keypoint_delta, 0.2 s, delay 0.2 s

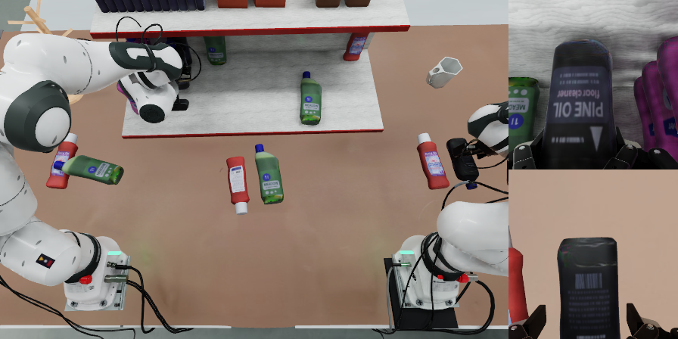R 752 1001 436, -1 100 5, 100 1 3, 89. L -297 906 765, -3 48 88, -100 0 -3, 71. Camera 1044, 0 93 36, 100 0 0

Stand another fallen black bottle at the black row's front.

R501523509498500496498501498 L503513513540502500462502497
